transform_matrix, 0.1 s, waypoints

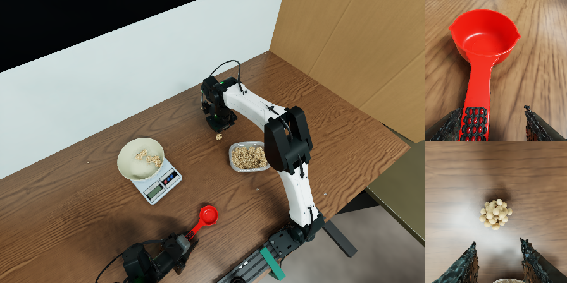R 456 -245 75, 3 0 -100, 0 -100 0, 30. L 180 65 34, 14 -89 -44, -97 -21 12, 37. Camera 138 9 771, 37 -25 -89, -55 -83 1
right matrix: 0.999 0.000 0.034 0.456 0.000 -1.000 0.001 -0.245 0.034 -0.001 -0.999 0.075; gripper: 0.030
left matrix: 0.202 -0.970 0.138 0.180 -0.409 -0.211 -0.888 0.065 0.890 0.123 -0.439 0.034; gripper: 0.037

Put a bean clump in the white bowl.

right matrix: 1.000 0.008 -0.015 0.459 0.008 -1.000 0.001 -0.243 -0.015 -0.001 -1.000 0.054
left matrix: 0.123 -0.979 0.161 0.190 -0.471 -0.201 -0.859 0.068 0.874 0.030 -0.486 0.082; gripper: 0.038
